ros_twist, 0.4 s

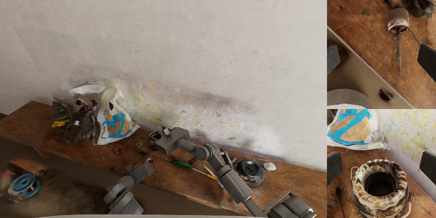R 646 37 123, 68 63 -38, 68 -73 -1, 94. L 422 114 95, 59 -8 -80, 40 -83 38, 94. Base. Camera 59 0 809, 76 0 -65, 1 -100 0

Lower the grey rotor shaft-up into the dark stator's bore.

right_twist: {linear: {x: -0.006, y: 0.003, z: -0.003}, angular: {x: -0.01, y: 0.00, z: 0.00}}
right_gripper: {position: 0.094}
left_twist: {linear: {x: 0.000, y: 0.000, z: 0.000}, angular: {x: 0.00, y: 0.00, z: 0.00}}
left_gripper: {position: 0.094}
cmd_vel: {linear: {x: 0.000, y: 0.000}, angular: {z: 0.000}}
